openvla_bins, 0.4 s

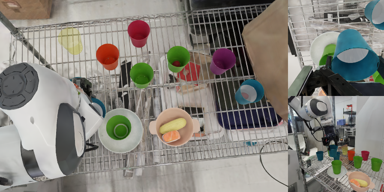R -139 43 695, 11 17 98, -4 -98 17, 75. Camera 855, 0 -26 -97

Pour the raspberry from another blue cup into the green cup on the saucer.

126 131 138 128 128 135 99
